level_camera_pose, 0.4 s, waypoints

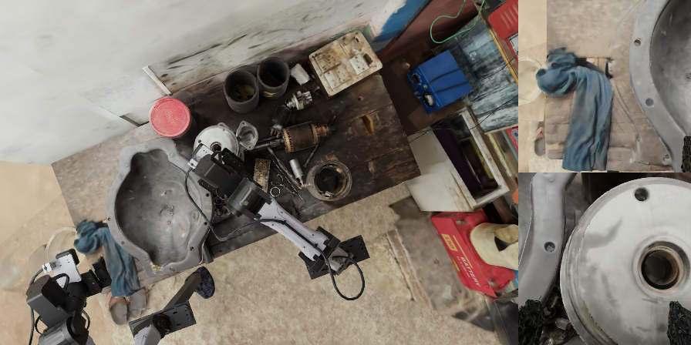R -124 1123 76, -36 86 36, 62 -7 78, 70. L -458 1082 -194, -17 88 45, 94 1 34, 94. Camera 1404, 0 100 5, 100 0 0
R469781269464586536562493578070 L385771202483588545594501534094

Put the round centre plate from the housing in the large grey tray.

R462789274462585537562494579070
